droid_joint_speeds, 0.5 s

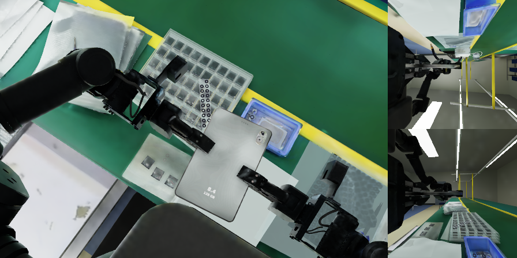R joints 0 -38 29 -99 -104 57 21, 261 -7 216, 3 100 0, -1 0 -100, 8. L joints -2 44 -22 -93 97 70 -37, 269 93 216, -3 -100 0, 0 0 100, 8. Camera 148 44 899, 20 13 -97, 54 -84 0

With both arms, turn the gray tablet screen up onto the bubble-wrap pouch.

[0.15, -0.07, 0.01, -0.34, 1.13, -0.64, 0.70, 1.00, 0.26, 0.09, 0.03, -0.40, -0.98, -0.90, -0.72, 1.00]
